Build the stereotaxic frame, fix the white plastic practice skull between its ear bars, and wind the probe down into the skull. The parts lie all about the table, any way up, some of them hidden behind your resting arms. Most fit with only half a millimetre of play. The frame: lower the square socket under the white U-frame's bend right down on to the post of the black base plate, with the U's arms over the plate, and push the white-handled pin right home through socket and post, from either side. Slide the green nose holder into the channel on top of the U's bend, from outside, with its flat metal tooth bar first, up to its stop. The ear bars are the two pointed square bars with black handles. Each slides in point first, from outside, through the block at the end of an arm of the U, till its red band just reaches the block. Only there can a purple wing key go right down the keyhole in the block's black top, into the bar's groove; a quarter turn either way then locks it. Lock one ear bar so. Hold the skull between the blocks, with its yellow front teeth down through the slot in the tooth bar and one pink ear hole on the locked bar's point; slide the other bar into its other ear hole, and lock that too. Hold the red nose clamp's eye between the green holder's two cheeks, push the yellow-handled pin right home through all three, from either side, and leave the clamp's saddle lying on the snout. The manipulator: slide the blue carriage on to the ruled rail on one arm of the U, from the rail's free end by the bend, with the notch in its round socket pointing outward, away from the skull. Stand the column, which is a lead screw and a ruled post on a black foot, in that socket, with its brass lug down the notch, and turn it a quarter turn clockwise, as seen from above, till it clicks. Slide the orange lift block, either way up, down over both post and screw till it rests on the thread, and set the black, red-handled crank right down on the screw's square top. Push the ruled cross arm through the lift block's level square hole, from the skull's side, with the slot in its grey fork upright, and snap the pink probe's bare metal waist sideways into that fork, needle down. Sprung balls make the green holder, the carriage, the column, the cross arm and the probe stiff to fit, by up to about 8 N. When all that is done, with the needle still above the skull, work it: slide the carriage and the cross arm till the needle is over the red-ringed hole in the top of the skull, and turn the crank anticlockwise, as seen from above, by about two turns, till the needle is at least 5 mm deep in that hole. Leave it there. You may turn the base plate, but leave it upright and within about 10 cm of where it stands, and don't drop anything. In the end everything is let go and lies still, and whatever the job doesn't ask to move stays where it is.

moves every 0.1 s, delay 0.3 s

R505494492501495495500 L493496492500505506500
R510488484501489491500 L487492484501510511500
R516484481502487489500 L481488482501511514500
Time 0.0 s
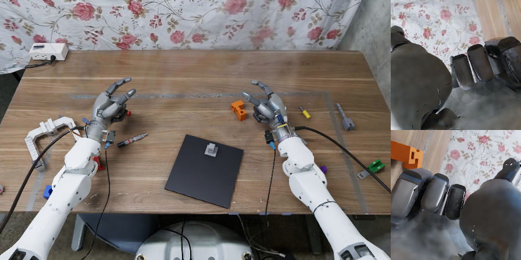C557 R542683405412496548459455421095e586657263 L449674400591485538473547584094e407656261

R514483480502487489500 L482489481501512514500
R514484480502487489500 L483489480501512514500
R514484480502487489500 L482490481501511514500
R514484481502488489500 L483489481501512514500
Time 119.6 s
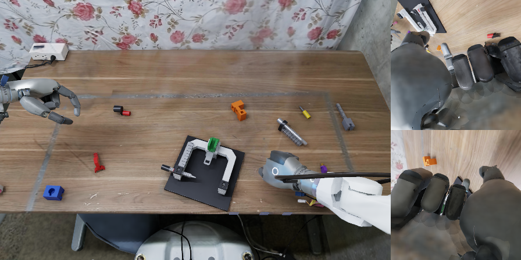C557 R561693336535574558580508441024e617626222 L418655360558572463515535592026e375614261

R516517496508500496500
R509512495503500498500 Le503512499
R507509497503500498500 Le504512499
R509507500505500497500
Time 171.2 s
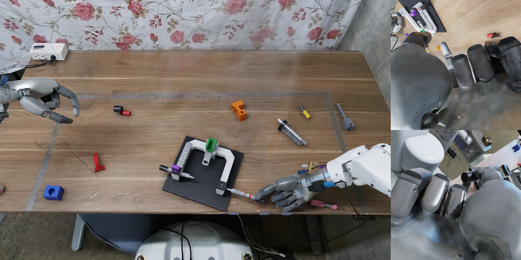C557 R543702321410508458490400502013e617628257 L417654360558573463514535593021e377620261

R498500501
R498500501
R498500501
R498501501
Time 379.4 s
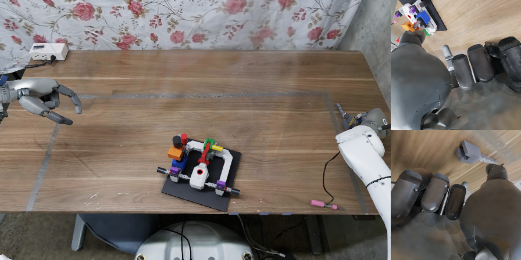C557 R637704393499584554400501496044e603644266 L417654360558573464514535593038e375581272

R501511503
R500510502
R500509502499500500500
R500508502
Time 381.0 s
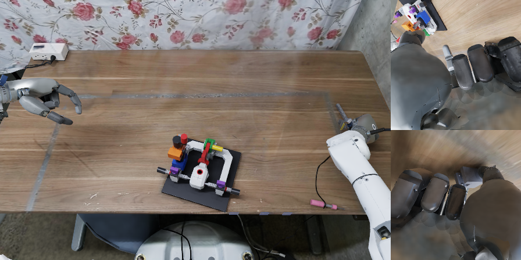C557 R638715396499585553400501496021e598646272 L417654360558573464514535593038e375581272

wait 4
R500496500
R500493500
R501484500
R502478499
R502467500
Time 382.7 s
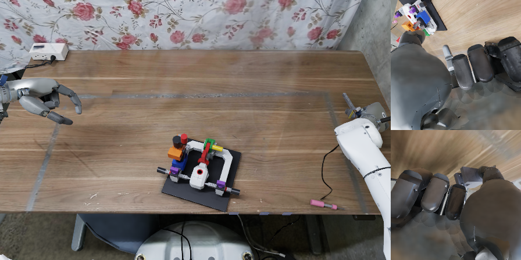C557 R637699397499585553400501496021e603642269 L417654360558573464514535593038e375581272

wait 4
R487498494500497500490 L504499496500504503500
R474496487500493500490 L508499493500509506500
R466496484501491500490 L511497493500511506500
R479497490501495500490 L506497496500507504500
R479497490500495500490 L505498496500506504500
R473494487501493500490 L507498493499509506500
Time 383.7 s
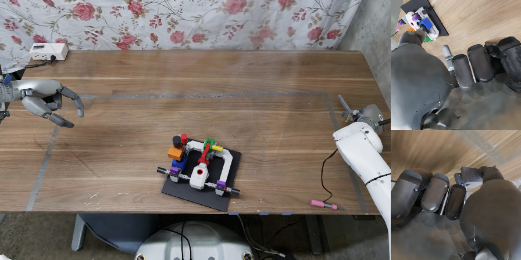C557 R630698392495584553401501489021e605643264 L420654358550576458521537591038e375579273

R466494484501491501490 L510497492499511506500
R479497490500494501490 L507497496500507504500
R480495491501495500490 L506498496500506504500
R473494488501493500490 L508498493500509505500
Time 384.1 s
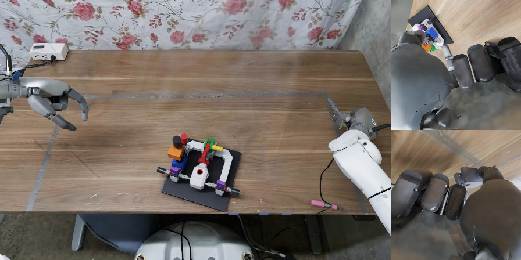C557 R619697387490584553402501480021e607642257 L422654355539578452528540587038e377577277

R465495484501491500490 L510497492500511506500
R479496490501495500490 L507497495500507504500e502498503
R479496490501495500490 L507497495500507504500e501498502
R473494487501493500490 L508497494500508505500
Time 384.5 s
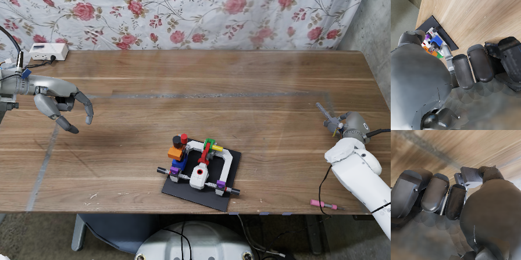C557 R610695382485584552404501471021e609641251 L425654352528580447535543583038e378574279

R466494484500491501490 L511497492500510506500
R479496491500494501490 L507497496500507504500
R479496491501495500490 L507497496500507504500
R473495487501493500490 L508498493500509505500
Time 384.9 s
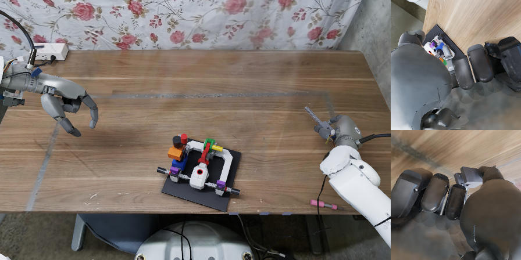C557 R600694377480584551407501463021e611640245 L428653349516581444541546579038e380572281

R465495484501491501490 L510498491499511506500
R480496490501495500490 L507497495500507504500
R479496490501495500490 L507498496500507504500
R473494487501493500490 L508498493500509505500
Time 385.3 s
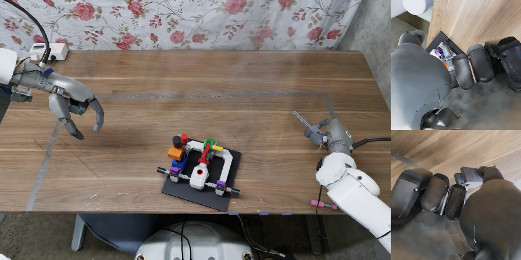C557 R590692372475583550411500454021e613638241 L430653346504581442546550573038e382570284

R466494484501491500490 L510497491500511506500
R480496490501494500490 L506498495500507504500
R479496490500495501490 L507498495500507504500
R473495487500493500490 L508498493499509506500
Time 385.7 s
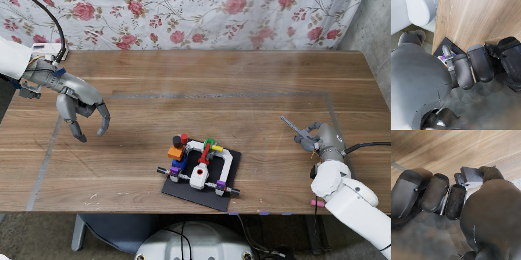C557 R580690367471583548416501446021e614636238 L433653344492581442551553568038e385567287

R466494484501491500490 L511497491499511506500
R478497490501494500490 L507497496500507503500e505497504
R478498489500495501490 L506498495500507504500
R473496486500493500490 L508499493500509506500
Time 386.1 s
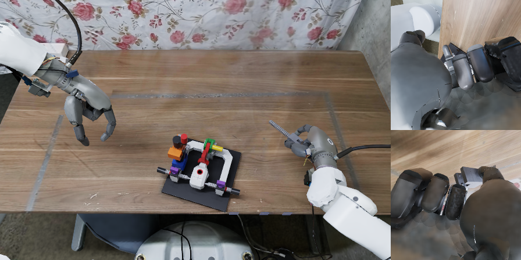C557 R570688362466582546421502439021e615633236 L436652341480579443554558561038e388564290

R466495483501491500490 L511498491500511506500
R478497489501494501490 L507497495500506503500
R478498489500495501490 L506498495500506504500
R472497486500493500490 L507498493499509506500
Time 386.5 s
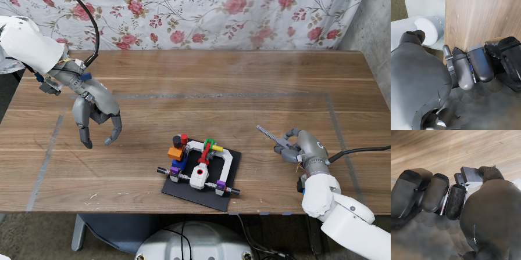C557 R560687357462582543427502432021e617631235 L439652338468577445557562554038e391562293

R465495483500491501490 L510497491499511507500
R478496490500494501490 L507498495500507504500
R478497489501495500490 L506499495500507504500
R472496486501493500490 L507499493500509505500
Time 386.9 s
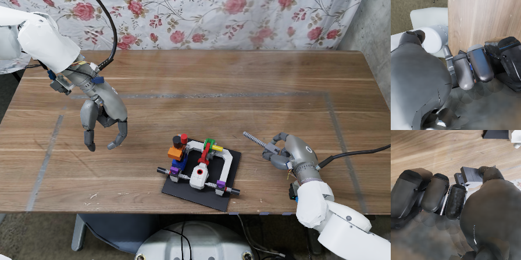C557 R550685352458582540433502426021e617630235 L442652336457574449558567547038e395559296

R465496482500491501490 L511498491499511506500
R479496490500494501490 L507498495500507504500
R478496490500494501490 L507498495500507504500
R472495487501493500490 L507499493499509506500
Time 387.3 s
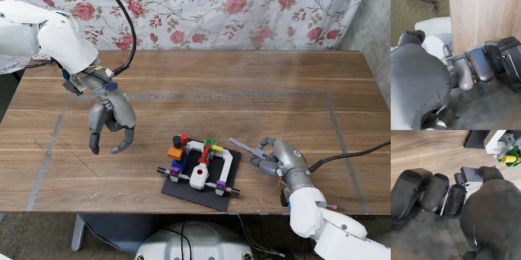C557 R540684346454581536440502420021e618629237 L444651333446570454558571540038e399557299

R465494483501492501490 L510498491499511506500
R477498489500495501490 L507499494500506503500e507499504
R478498489500494500490 L506499494500507504500
R473495487501493500490 L508499493499509506500
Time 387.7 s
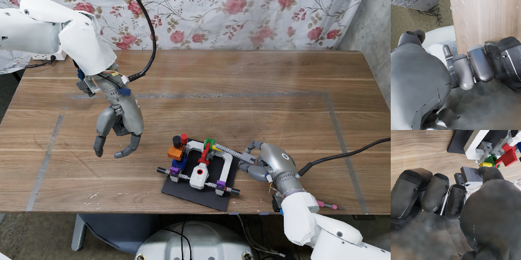C557 R530682341451581533448502415021e618628239 L447651330436566460557575532038e405554302

R466494483500491501490e495510504 L511499491499511506500
R470497488500493501490e492515504 L512499489499513508500
R474498494500496501490 L513498487499515509500
R479500499 L515498485499517509500
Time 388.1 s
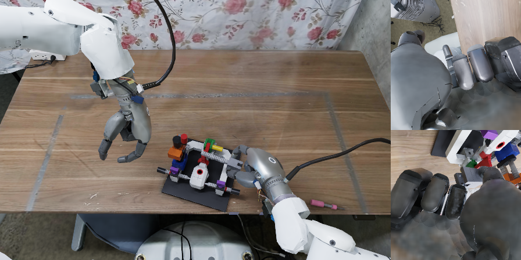C557 R520680336448581528456503410021e617631241 L450651328428561467555579525038e411553304

R481500502 L515498485499517510500
R489500502 L515498486499516510500
R496500500 L515498486499516509500
L514499487499515509500e541491501
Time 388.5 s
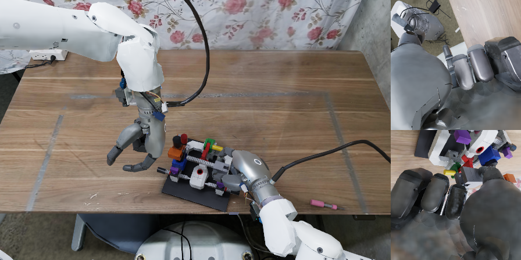C557 R512680335447580527459503409021e614636243 L455650322415550484548587513038e422550308

L512499489499513508500e540491499
L508498493500510506500
L503499497500505503500
L504499496500505503500
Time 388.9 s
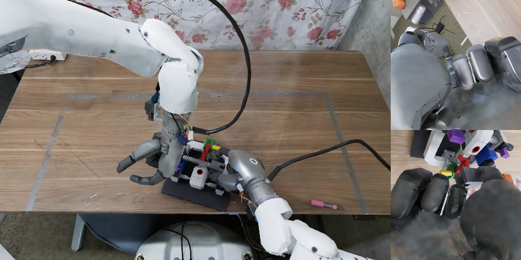C557 R511680335447580526459503409021e612638245 L461650317408538502538592502038e436548310

L504499496500506504500e523493495
L506499494499506504500e527492493
L504497497500506504500
L504498497500506504500
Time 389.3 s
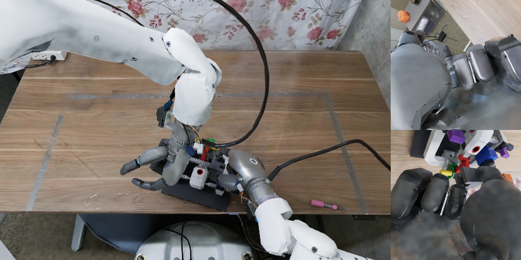C557 R511680335447580526459503409021e612638245 L463650315406534509534594498038e444547309

L504499497500504503500
L503500499
Le506496496
Le505496496
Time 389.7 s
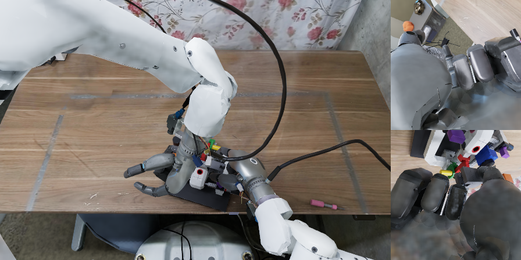C557 R511680335447580526459503409021e612638245 L464649313406529516529596496038e451546307

L499499501
hold
hold
hold
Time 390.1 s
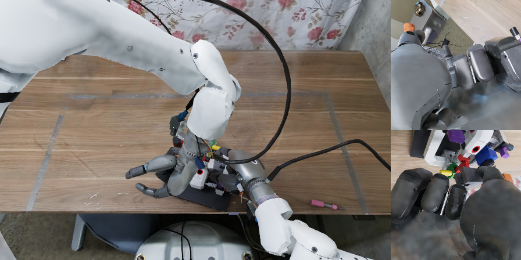C557 R511680335446580526459503409021e612638245 L465649313406529516529596496038e453545307

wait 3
R499500501
R498500502
R497501503499499499490
R498501503
R498500503
R498500502
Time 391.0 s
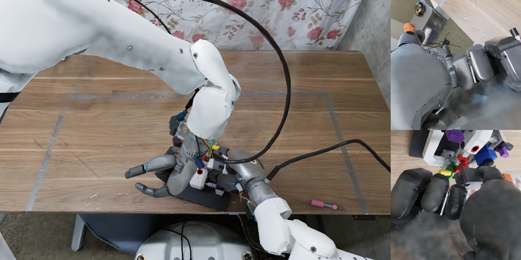C557 R510680336447581526460502408021e612639245 L465649313406529516529596496038e453545307

R498500501
R498500501
R498500501
hold
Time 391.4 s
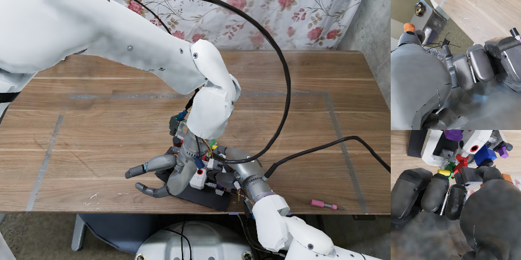C557 R509680337447581525460503408021e611640247 L465649313406529516529596496038e453545307

R499501501
R498501501e495506499
Re496505498
hold
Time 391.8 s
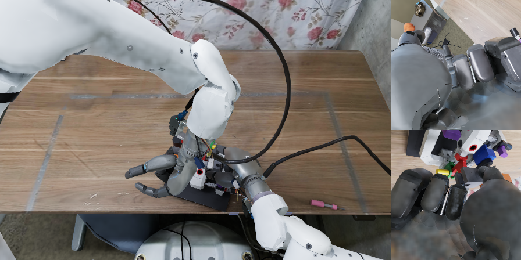C557 R509680337447581525460503408021e610640247 L465649313406529516529596496038e453545307

hold
hold
hold
R500501500
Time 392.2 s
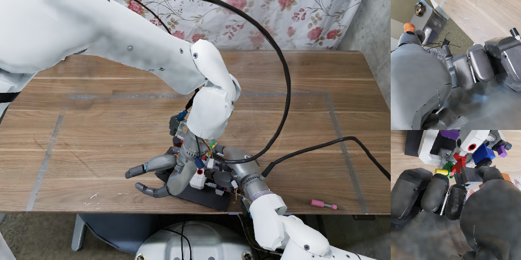C557 R508680337447581525460503408021e610642247 L465649313406529516529596496038e453545307

R498500500
R497500501
R496500501501501500490
R496499501
R496499500500500499490
R496498501
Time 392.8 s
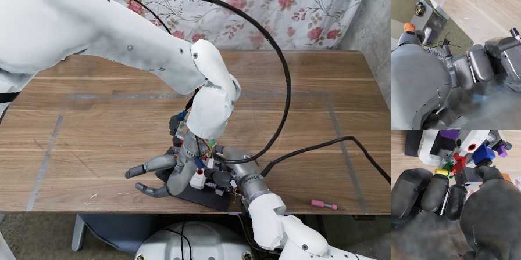C557 R507680337447581526459503409021e609643248 L465649313406529516529596496038e453545307

R495498501499499498490
R495498501
R495497501499500499490e493507505
R495497501500500498490e492507504
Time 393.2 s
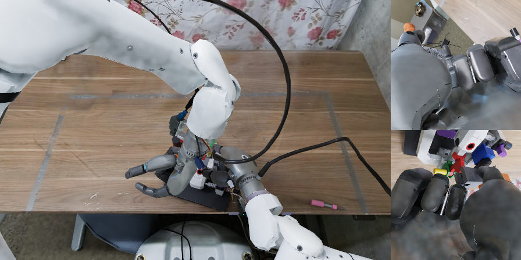C557 R506680338449582526459503409021e607644250 L465649313406529516529596496038e453545307

R495498500
R495498500499499499490
R495497501
R495496502499498497490
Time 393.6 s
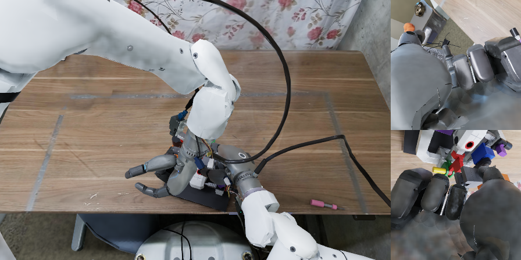C557 R505679338451583525459504409021e604646253 L465649313406529516529596496038e453545307

R496495502499497496490
R495498499501501501490
R494502495503506506490
R496502499501500504490e498507479
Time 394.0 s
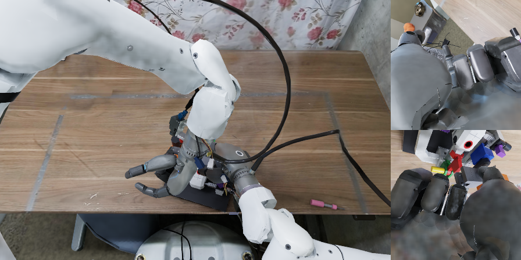C557 R504678339454586523461503408021e603647255 L465649313406529516529596496038e453545307

R498499505499491500490e512490496
R498496503499498497490
R496496497500507497490
R492500495501501502490
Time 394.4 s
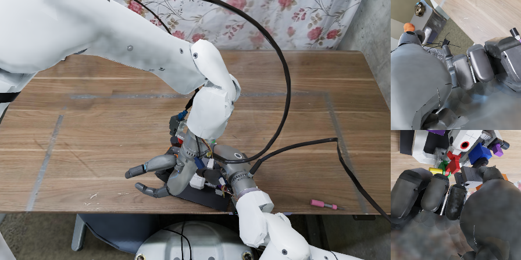C557 R503679339450584523462503407021e600650252 L465649313406529516529596496038e453545307

R495506500501494507490e503502455
R499499503500497500490e498503486
R500495500497502493490
R493496498499501498490
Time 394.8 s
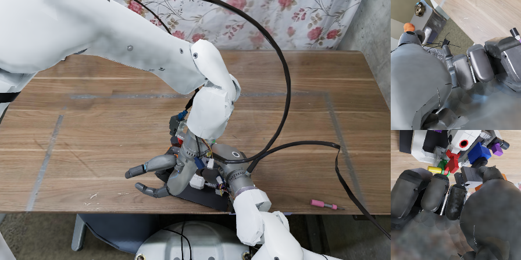C557 R502679339449583525461504408021e597653252 L465649313406529516529596496038e453545307

R492499500502499504490
R495502500501499503490
R495500502e489508487
R493499502e486510490
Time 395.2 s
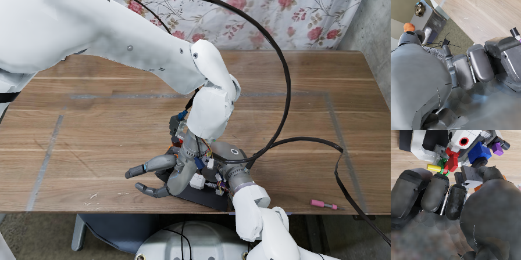C557 R501679339452584524460504408021e595654250 L465649313406529516529596496038e453545307

R492501500
R491501501
R490502501
R491502500e488507493
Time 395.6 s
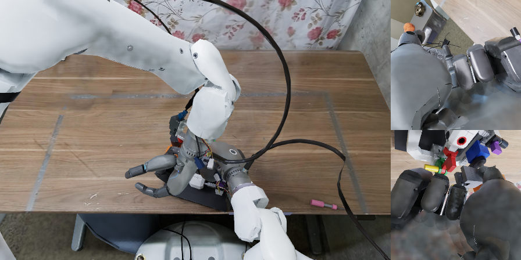C557 R500679340452584525459504409021e592657246 L465649313406529516529596496038e453545307

R492502498e488507489
R493503498
R492503498
R493503498
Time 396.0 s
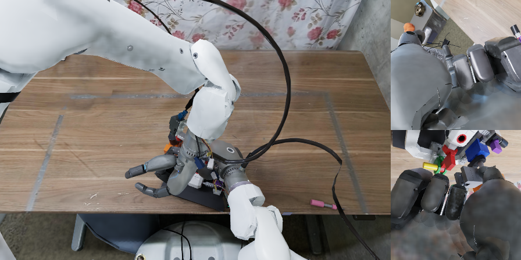C557 R499678341452584526459504409021e590658245 L465649313406529516529596496038e453545307

R494503497e494503495
R494503497e495503494
R494503497
R494503497
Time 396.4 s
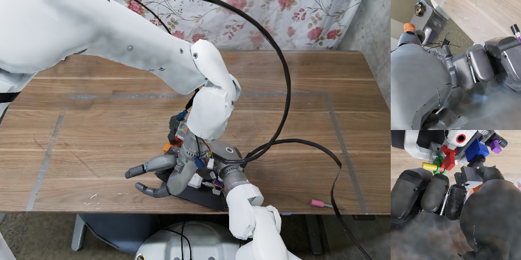C557 R498678341452584526459505409021e588659244 L465649313406529516529596496038e453545307

R495503497
R495503497
R495503497
R494503497
R494503497
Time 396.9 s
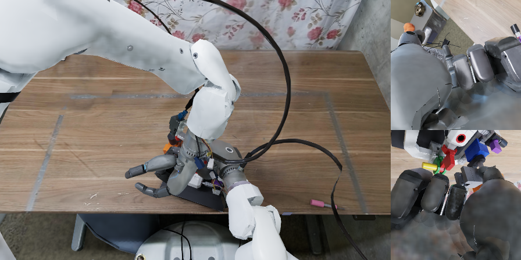C557 R498678341452584526459504409021e587660244 L465649313406529516529596496038e453545307

R495503497
R495503497
R495503497
R496499498498499498490
R497495500497499496490
R494498498500502500490
R493502496503505505490e476510462
R496502498501499504490e488506466
R499501503498492500490
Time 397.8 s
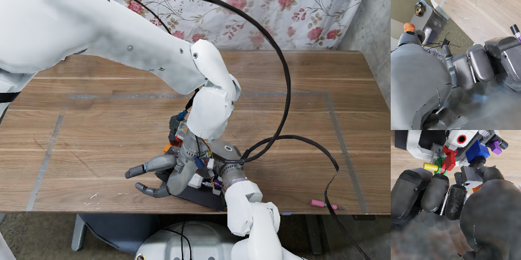C557 R498678341455586525458504409021e586660245 L465649313406529516529596496038e453545307

R499496502499498497490
R496495497501507497490
R493499497502502502490e486505484
R496502503503494506490e507496473
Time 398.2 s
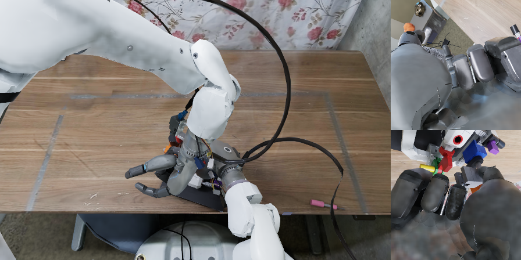C557 R498679341453585524459503409021e583661238 L465649313406529516529596496038e453545307

R500497503500496501490
R500492501497501493490
R494495499500502499490
R492500499505502508490e491501468
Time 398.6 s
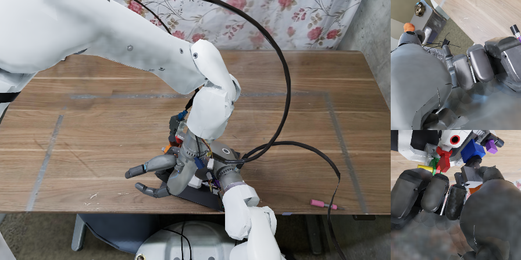C557 R497680341452584524459503409021e581662236 L465649313406529516529596496038e453545307

R498499501502498503490e497500479
R501496504497494495490
R498495502499499497490
R495497497502506501490
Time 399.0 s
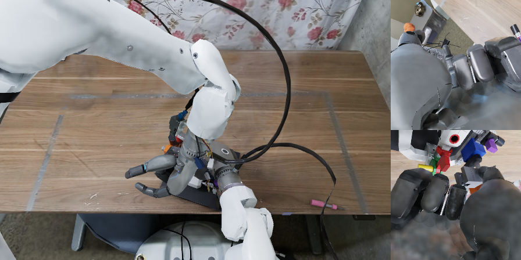C557 R496679341451583526457503410021e579663236 L465649313406529516529596496038e453545307

R495499495502506502490e477506479
R496499499501500501490e489502485
R498498503500495501490
R499497503500496500490
